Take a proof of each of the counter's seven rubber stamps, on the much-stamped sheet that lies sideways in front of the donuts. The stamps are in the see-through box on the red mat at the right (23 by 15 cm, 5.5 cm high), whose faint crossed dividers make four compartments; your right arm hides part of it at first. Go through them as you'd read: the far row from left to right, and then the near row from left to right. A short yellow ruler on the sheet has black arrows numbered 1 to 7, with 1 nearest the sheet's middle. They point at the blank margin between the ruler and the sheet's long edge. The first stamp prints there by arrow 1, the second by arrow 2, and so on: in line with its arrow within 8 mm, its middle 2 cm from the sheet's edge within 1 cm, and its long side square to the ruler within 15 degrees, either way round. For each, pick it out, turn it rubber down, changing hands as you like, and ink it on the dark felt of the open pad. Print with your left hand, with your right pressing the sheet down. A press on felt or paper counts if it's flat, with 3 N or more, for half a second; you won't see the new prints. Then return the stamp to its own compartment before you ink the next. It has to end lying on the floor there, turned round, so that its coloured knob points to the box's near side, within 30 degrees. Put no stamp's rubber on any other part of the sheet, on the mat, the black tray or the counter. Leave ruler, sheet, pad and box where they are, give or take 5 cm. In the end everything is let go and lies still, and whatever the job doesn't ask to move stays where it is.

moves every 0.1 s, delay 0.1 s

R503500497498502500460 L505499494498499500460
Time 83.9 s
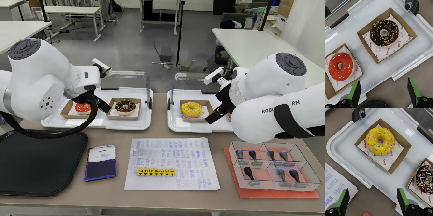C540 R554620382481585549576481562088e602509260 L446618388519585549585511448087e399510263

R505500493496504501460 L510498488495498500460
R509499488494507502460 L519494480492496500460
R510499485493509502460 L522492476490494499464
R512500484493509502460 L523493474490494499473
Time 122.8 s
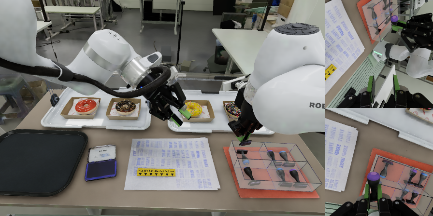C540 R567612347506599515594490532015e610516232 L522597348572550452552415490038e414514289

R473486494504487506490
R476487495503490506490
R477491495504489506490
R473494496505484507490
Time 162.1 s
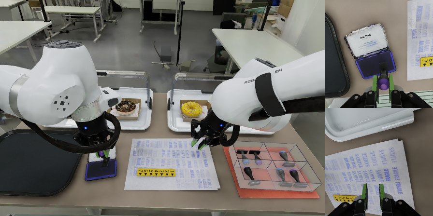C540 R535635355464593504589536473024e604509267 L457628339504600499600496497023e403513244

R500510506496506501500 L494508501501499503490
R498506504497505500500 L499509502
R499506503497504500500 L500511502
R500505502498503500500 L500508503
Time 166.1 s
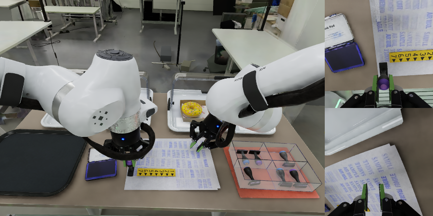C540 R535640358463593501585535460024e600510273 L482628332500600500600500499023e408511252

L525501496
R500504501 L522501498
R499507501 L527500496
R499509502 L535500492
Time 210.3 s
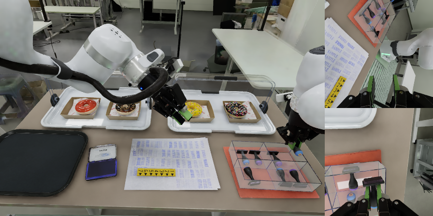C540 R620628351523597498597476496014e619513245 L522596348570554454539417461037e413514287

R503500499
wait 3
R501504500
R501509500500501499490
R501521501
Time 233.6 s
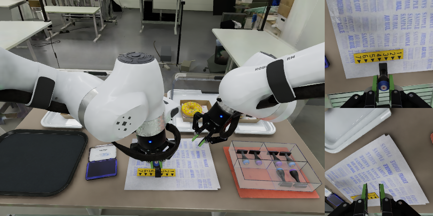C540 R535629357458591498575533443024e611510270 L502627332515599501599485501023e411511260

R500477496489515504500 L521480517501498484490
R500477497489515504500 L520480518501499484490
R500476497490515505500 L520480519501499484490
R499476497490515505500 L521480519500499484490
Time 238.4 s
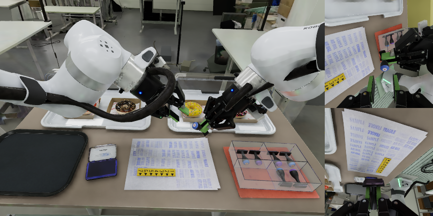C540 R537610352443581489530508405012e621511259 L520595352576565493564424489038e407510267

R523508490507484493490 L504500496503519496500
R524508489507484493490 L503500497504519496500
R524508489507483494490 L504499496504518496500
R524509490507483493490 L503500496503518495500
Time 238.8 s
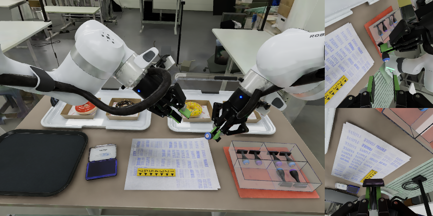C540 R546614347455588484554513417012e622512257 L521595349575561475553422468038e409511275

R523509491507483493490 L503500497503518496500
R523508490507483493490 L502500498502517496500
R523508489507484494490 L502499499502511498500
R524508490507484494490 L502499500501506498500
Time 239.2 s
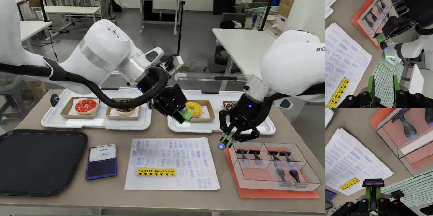C540 R555618343468593483574514435012e624512254 L522595347570559460539421453038e411512282

R524509490507483493490
R523509490507483493490
R523508490508484493490
R524508490508484494490
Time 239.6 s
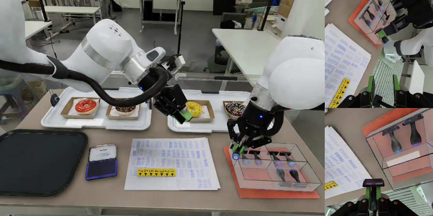C540 R565622339482597486590511457012e627514248 L522595347569558458537421451038e412513284

R523508491508484494490
R520508493506486494490
R514506495505491496490
R511504496504492497490
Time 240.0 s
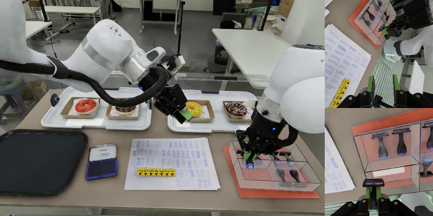C540 R573625336492599492597506478012e631517242 L522595347570558458536421451038e412513284

R510503496504492497490
R510503497504494497490
R508503498503495498490
R508503498503495498490
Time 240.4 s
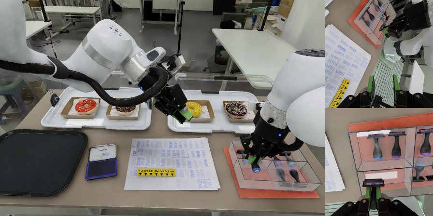C540 R577627334497600496599503488012e632518238 L523595347570558458536421451038e412513284

R504501498502497499490
R504501498502497499490
R506501498502496498490
R507502498502496498490
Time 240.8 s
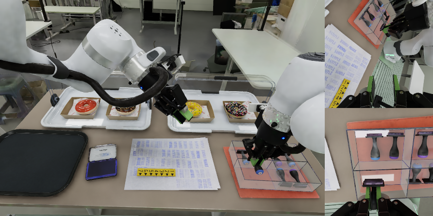C540 R579627333499600498600501494012e633519236 L523595347570558458536421451038e412513284

R504501499
hold
hold
hold
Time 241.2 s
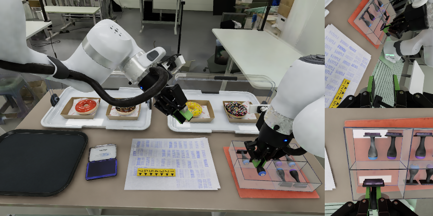C540 R580628333500600499600500497012e633520235 L523595347570558458536421451038e412513284

R501504502
R501509503
R501522503
R500530503
R500531502
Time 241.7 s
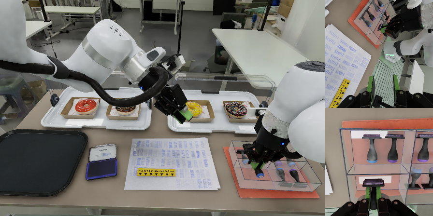C540 R580633333500600499600500497012e631518238 L523595347570558458536421451038e412513284

R500525502
R501516501
R501510501
R500504501
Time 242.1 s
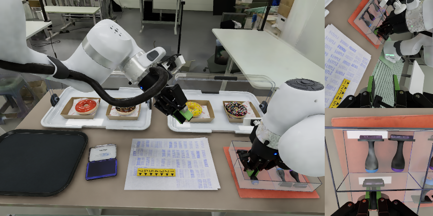C540 R580643334500600500600500497012e627515244 L523595347570558458536421451038e412513284

R500502501
hold
hold
R500499500500500499514
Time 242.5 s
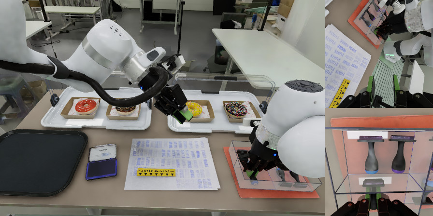C540 R580643334500600500600500497012e626514245 L523595347570558458536421451038e412513284

R500497500500500499512
R500481500500500499512
R500466501
R502461499499501501500
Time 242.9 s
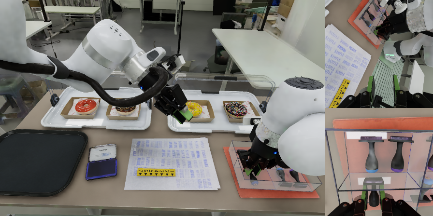C540 R580639334501600500600499497024e627515243 L523595347570558458536421451038e412513284

R504468498
R517485497498501504500
R530494496497502506500
R525501496498501506500
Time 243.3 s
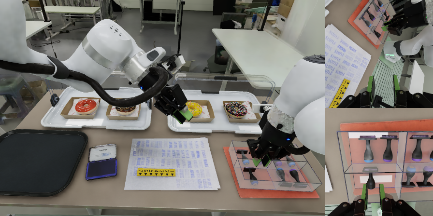C540 R585629334497600498600503495024e633520234 L523595347570558458536421451038e412513284

R523500496498501505500
R524500496497501505500
R532499497497502507500
R526498498499502506500e507511486
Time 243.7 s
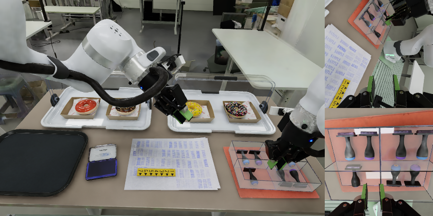C540 R596629332488599495599511493024e635524228 L523595347570558458536421451038e412513284

R517499497499501504500e507508492
R513500497499500503500
R512499498499500502500
R511499499499501502500
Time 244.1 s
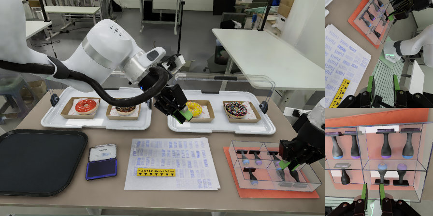C540 R603629331482598494598517491024e636527224 L523595347570558458536421451038e412513284

R509498499
R508498499499500502500
R507499498
R506499499499500502500
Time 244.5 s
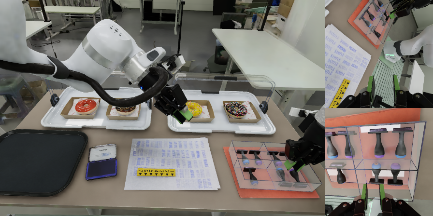C540 R607629331480598493598519490024e636527223 L523595347570558458536421451038e412513284

R505499499
R505499499
R503500499
hold
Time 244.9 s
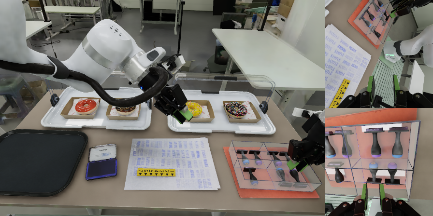C540 R608629331479597492597520490024e636527223 L523595347570558458536421451038e412513284

hold
hold
R499504499
R497509499
R495521498
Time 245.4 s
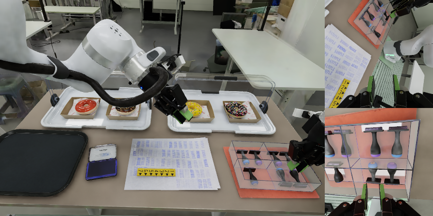C540 R608630330479597492597520490024e636527223 L523595347570558458536421451038e412513284

R493529498
R493528498
R494522500
R497512501
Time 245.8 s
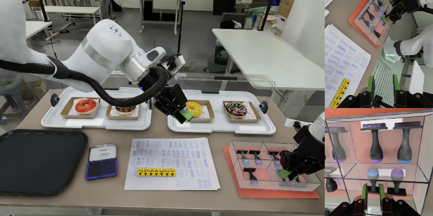C540 R606640329479597492597520490024e635524228 L523595347570558458536421451038e412513284

R499508501
R500502501
R500501500
hold
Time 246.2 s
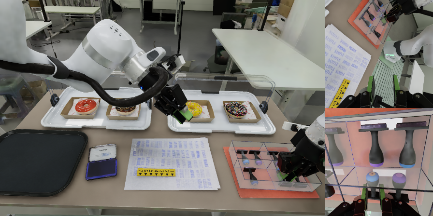C540 R605643329479597492597520490024e635523230 L523595347570558458536421451038e412513284

hold
R499500501500500501476
R499501501500500501476
R500500500500500501479
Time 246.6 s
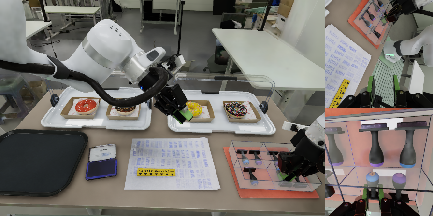C540 R605643329479597492597521490018e635523230 L523595347570558458536421451038e412513284

R500500500500500500485
R501496500500500500485
R502492501500501500485e507506494
R505478502e508512485
R507467502
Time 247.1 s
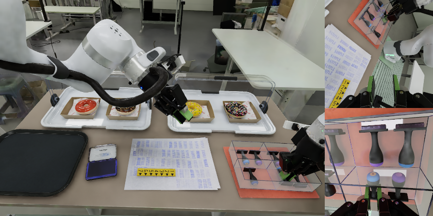C540 R606641330478597492597521489015e636524229 L523595347570558458536421451038e412513284

R506471501
R505472501
R504470501
R504475501
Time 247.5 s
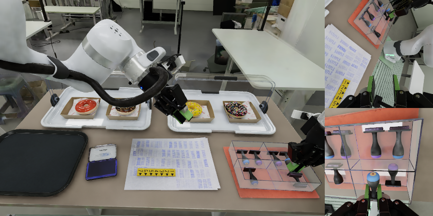C540 R608629331478597492597521489015e638528223 L523595347570558458536421451038e412513284

R491482500501496500490
R478486501503493500490
R469478503505493501490
R471477502505493501490
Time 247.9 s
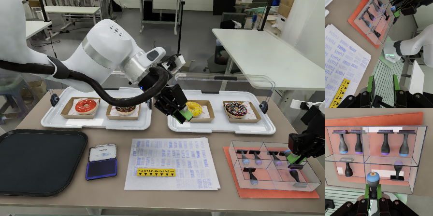C540 R603621332479598494598521497014e640531221 L523595347570558458536421451038e412513284

R471479502505492501490
R481487501503495500490
R481487502503496501490
R477484502504494501490
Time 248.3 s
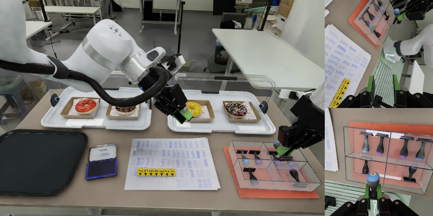C540 R593614333478598498597522507014e644533221 L523595347570558458536421451038e412513284

R467478502505492501490
R480487501503495500490
R481490502504494500490
R475490503506491501490
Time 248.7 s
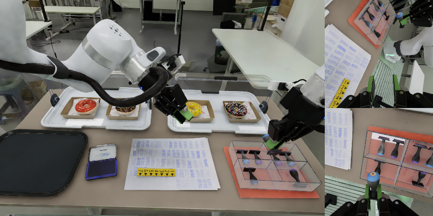C540 R583607334478597502596522518014e647533224 L523595347570558458536421451038e412513284

R474490502505493501490
R477495501505493501490
R478499504507490501490
R470501503508488501490
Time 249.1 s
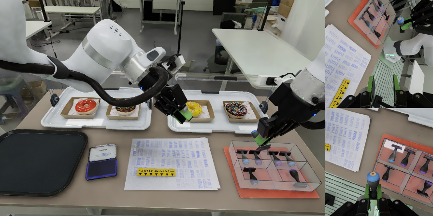C540 R573604336476597507592521532014e649533228 L523595347570558458536421451038e412513284

R469501503508488501490
R471499505508488500490
R471500504508488500490e496491513
R471501504508488501490
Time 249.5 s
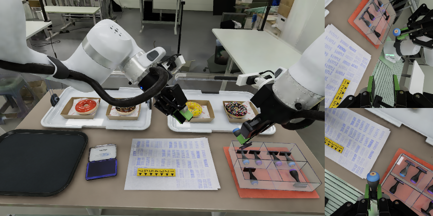C540 R560604337473595514584516551014e651531234 L523595347570558458536421451038e412513284

R470501504508488501490
R471500504508488501490
R470500504508488501490
R473499505508489501490
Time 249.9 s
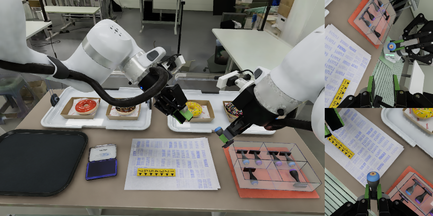C540 R548605339469593520573510567014e649527240 L523595347570558458536421451038e412513284

R477500504506490501490
R482500503505493501490
R486499503504494501490
R489499503503495500490
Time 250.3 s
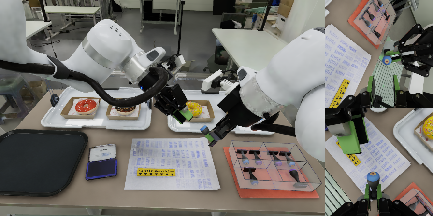C540 R538605340465591523563505577014e647523246 L523595347570558458536421451038e412513284

R491500502502496500490
R492500502502497500490
R493499502502497501490
R494499502502497500490
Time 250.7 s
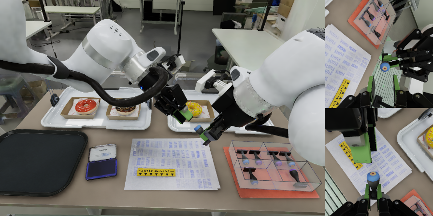C540 R535604341463590524559502581014e645522249 L523595347570558458536421451038e412513284

R494500502502498500490
R493500502502498500490
R496500501
hold
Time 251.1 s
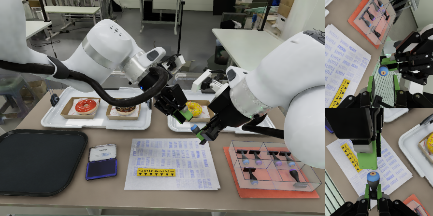C540 R532605341462589525556500583014e644521251 L523595347570558458536421451038e412513284

hold
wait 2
L503504497500501500500
L507507495499502500500
L514512492
